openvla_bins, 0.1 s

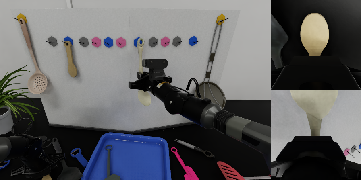R 26 -59 547, -38 -41 83, -93 15 -35, 18. L -360 324 556, -16 72 67, -89 18 -41, 43. Camera 549, 0 -90 -43

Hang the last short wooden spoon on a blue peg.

128 128 128 128 128 128 0 128 128 128 128 128 128 116
